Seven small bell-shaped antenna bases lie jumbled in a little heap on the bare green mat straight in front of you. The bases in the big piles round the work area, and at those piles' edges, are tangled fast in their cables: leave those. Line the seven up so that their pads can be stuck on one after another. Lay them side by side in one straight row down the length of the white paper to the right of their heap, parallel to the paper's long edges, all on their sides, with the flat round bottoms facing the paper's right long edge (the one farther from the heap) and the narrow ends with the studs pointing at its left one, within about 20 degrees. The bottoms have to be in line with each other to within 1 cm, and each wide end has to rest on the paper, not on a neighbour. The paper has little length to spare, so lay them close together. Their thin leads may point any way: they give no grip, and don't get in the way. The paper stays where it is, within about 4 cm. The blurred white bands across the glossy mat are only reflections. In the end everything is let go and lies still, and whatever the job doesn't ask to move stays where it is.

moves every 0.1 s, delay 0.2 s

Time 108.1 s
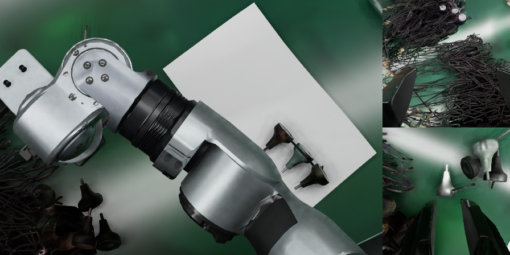C582 R474666271494599509573498569023e512621256 L418632243505557582600497496082e435632185

R493495498500498503500
R493495497500498502500
R495497498
hold
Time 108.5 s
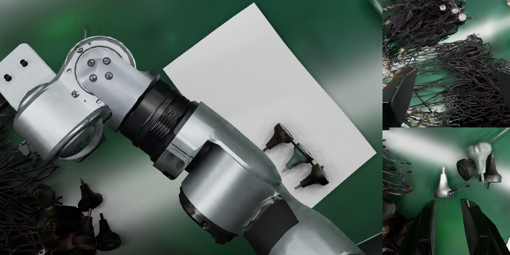C582 R474665271493599510574499568023e512621255 L418632243505557582600497496082e435632185

hold
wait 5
R499515502
R497529505
R499536508501501499500
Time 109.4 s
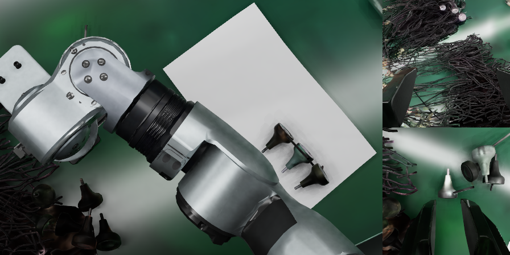C582 R472665271491599509573500569023e512620255 L418632243505557582600497496082e435632185

R502530509502502498500
R502523506
R501513504
R501508502
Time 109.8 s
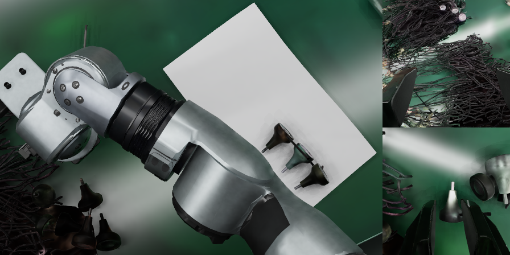C582 R471675272491599509573500569023e510619256 L418632243505557582600497496082e435632185

R501505501
R501503500
R501503500500501500484
R501502500500501500484
